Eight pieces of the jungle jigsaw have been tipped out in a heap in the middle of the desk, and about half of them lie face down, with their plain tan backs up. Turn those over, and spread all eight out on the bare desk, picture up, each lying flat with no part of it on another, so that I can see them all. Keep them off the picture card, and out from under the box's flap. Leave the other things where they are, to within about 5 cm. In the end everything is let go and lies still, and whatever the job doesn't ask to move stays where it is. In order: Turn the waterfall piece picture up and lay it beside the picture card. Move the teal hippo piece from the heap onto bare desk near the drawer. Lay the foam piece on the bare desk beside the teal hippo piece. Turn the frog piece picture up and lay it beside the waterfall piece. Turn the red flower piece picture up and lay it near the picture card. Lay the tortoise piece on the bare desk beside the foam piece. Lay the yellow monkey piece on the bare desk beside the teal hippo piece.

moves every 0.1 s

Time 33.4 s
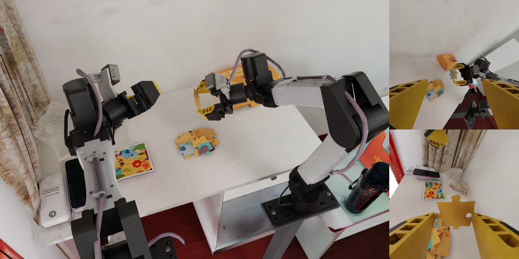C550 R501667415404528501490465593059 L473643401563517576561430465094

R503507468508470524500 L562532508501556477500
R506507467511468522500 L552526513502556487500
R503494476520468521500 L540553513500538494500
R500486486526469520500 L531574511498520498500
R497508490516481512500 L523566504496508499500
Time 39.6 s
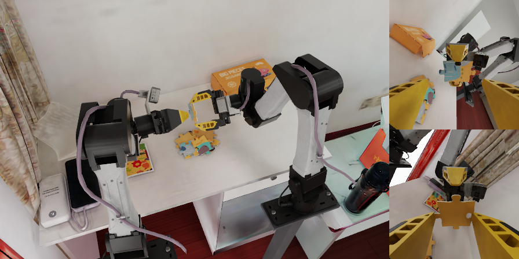C550 R499673409406501467475431568059 L493674409594502534524425439094

R501501498 L509450515513500501500
R501501498 L513452514514500501500
R501501498 L515494504503499500500
R501501498 L514525497496499500500
R501501498 L509527497496498500500
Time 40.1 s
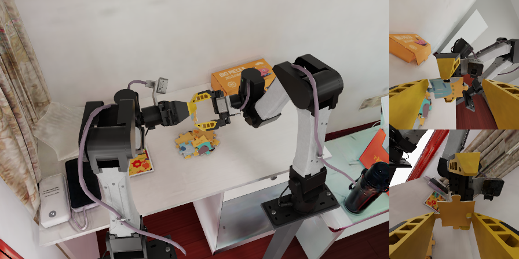C550 R499674408406501467475431568059 L499670411594501533524428434094

L506522498496498501500
L503506500
L501499501504499501500
L500498501503499501500
L500498501
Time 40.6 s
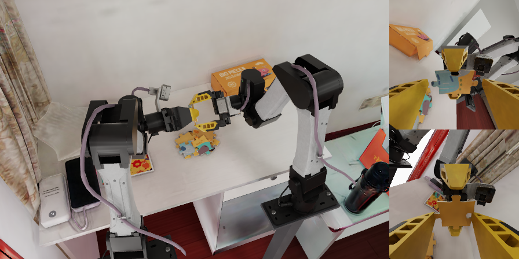C550 R499674408406501467475431568059 L500674411594502534524426437094

hold
L500498500
L500498500
L500498500
L500498500
L500498500
L500498500
L500497500
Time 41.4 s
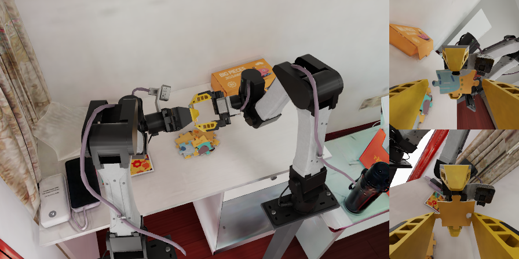C550 R499674408406501467475431568059 L500674411594502534525426437094

L500497500
L500497500
L500496500
L500496500
L500496500
L500496500
L500496500
L500496500
L500496500
L500496500
L500496500
L500497500
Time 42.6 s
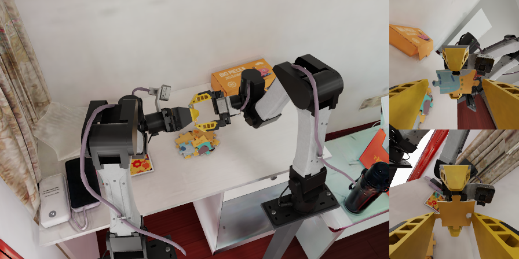C550 R499674408406501467475431568059 L500674411594502534525427436094

L500498500
hold
hold
L500499500501500500474
L500499500501500500474
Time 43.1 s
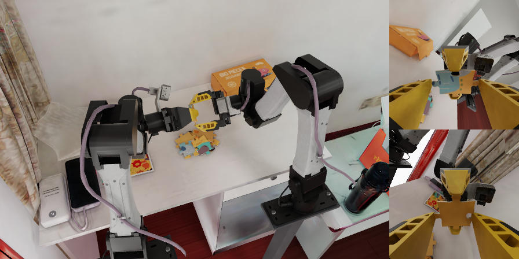C550 R499674408406501467475431568059 L500674411594502534525427436080

L500499500501500500488
L500500500500500500494
L500500500500500500494
L500500500500500500494
L500500500500500500504
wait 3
R500500501500500500520
R500500501500500500520
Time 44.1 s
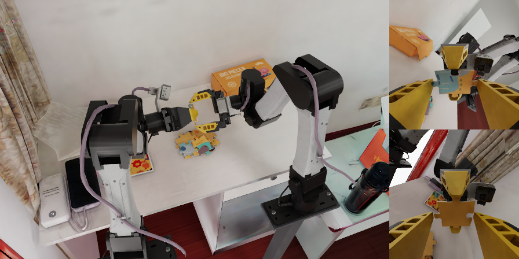C550 R499674408406501467475431568072 L500674411594502534525428436075

R500500501500500500511
hold
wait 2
R509483510507500503500 L489484498496494499500
R518465518513499505500 L479469495491488498500
R524465519510501504500 L470473486483478498500
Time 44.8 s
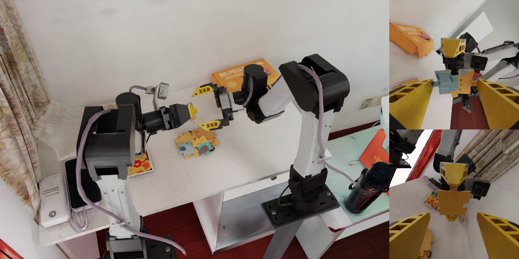C550 R502669411405502469477429567078 L498669408592505539528422444075

R525473513505502502500 L463488481475470498500
R518502501484508491515 L461515472467466500500
R511521495468514483515 L459529468464463502500
R498509502474518481507 L458537465463463506500
R488498512476520479500 L457540465463464509500
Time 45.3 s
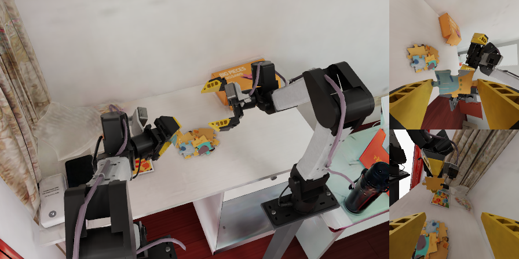C550 R507669411403511480477458588093 L486676390569537562543410507075

R486497517474522476500 L453520479469467513500
R487497521474523475500 L450501490474469516500
R491502520473524473500 L449503496473473518500
R492505519472525472500 L449516494470476519500
R492514519473525469500 L450531486465479520500
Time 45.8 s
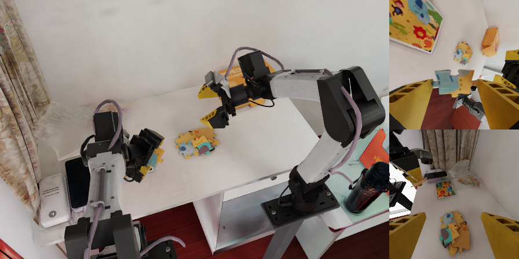C550 R503671413410543493494504600093 L471685378538578550548437562075

R493523520473524467500 L451533482465481521500
R493522519476524466500 L450530482468485524500
R495521518479524465500 L450530483469487525500
R495514517486523466500 L459541478471492522500
R495511518490523466500 L468550473473495519500
